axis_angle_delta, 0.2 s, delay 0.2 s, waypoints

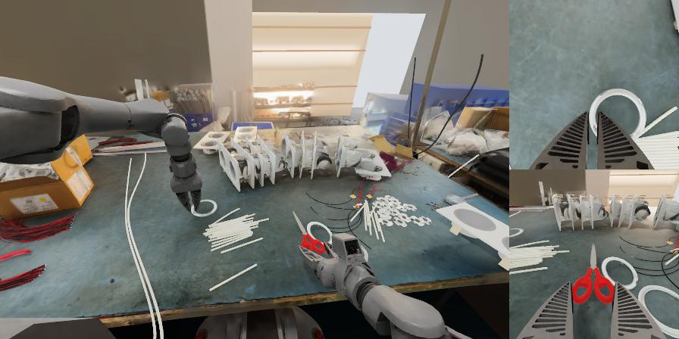R 189 -163 58, 85 15 -50, 18 -98 0, 73. L 377 258 62, 15 4 -99, 27 -96 0, 15. Base. Camera -236 23 587, 86 -1 -50, -1 -100 0

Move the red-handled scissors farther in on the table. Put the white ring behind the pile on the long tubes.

right position: 0.0 0.0 0.2; rotation: 0.57 -0.82 0.03 0.6; gripper: 3.2
left rotation: -0.99 -0.05 0.11 0.3; gripper: 0.0
base: -0.1 -0.1 0.0
